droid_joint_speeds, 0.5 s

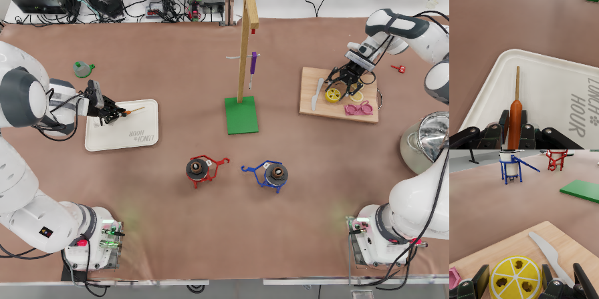R joints -20 57 19 -76 18 85 -145, 536 -437 47, -62 58 -53, 68 73 1, 65. L joints -32 20 37 -142 -87 129 147, 461 467 42, 23 -63 -74, -93 -37 3, 15. Camera -92 24 1045, 36 1 -93, 0 -100 -1

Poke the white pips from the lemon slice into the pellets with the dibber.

[-0.03, 0.01, 0.04, 0.00, -0.03, 0.01, 0.02, 0.71, 0.02, 0.06, -0.03, 0.01, -0.06, -0.01, 0.07, 1.00]
